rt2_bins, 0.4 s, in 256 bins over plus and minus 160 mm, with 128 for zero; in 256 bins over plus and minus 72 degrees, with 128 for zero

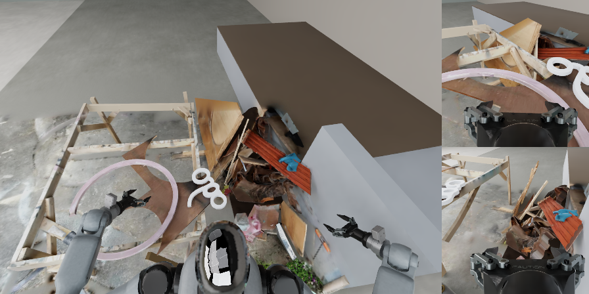R 299 -567 136, 70 40 -59, 50 -87 0, 101. L 419 438 128, 74 -33 -58, -39 -92 1, 101. Camera -75 14 1126, 65 0 -76, 2 -100 2

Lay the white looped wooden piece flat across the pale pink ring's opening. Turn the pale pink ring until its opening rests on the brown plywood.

0 140 151 127 126 132 138 17 144 146 116 119 121 145 0
